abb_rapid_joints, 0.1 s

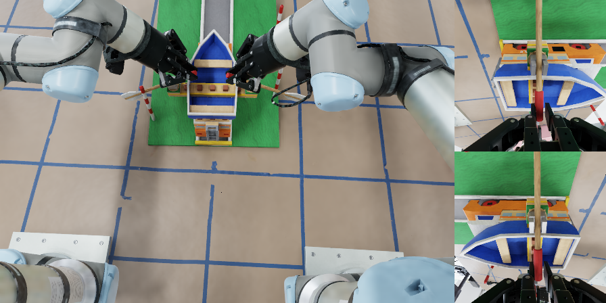R joints 96 -92 115 -125 -55 -266, 459 -41 245, 10 58 -81, -99 -4 -15, 17. L joints -95 -87 -117 -53 56 261, 463 53 247, 14 -57 -81, 99 3 15, 18. Camera -4 -44 900, 39 1 -92, 5 -100 1
T_ROB_R: MoveAbsJ [96.0,-91.6,115.1,-124.7,-55.5,-266.0], vmax, fine, tool0;
T_ROB_R: g_MoveTo 17.5;
T_ROB_L: MoveAbsJ [-94.8,-86.8,-116.7,-52.6,55.8,261.3], vmax, fine, tool0;
T_ROB_L: g_MoveTo 17.8;

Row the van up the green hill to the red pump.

T_ROB_R: MoveAbsJ [95.8,-90.2,113.5,-124.5,-55.4,-266.2], vmax, fine, tool0;
T_ROB_R: g_MoveTo 18.0;
T_ROB_L: MoveAbsJ [-94.9,-87.5,-117.8,-45.3,57.0,251.4], vmax, fine, tool0;
T_ROB_L: g_MoveTo 18.2;
